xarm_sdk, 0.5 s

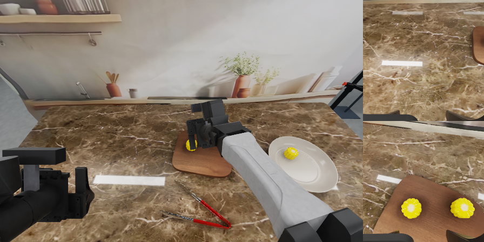R 530 -88 111, 66 14 -74, 21 -98 0, 74. L 297 252 204, 70 0 -71, 0 -100 0, 74. Camera 160 -7 625, 69 0 -73, 0 -100 0
right.set_servo_cartesian([530.0, -88.5, 110.6, 179.8, -42.4, 12.5])
right.set_gripper_position(850)
left.set_servo_cartesian([297.1, 251.9, 203.7, 180.0, -44.5, 0.1])
left.set_gripper_position(846)

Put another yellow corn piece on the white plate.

right.set_servo_cartesian([534.6, -69.4, 90.7, 180.1, -40.4, 15.6])
left.set_servo_cartesian([297.1, 251.9, 203.7, 180.0, -44.6, 0.0])
left.set_gripper_position(848)
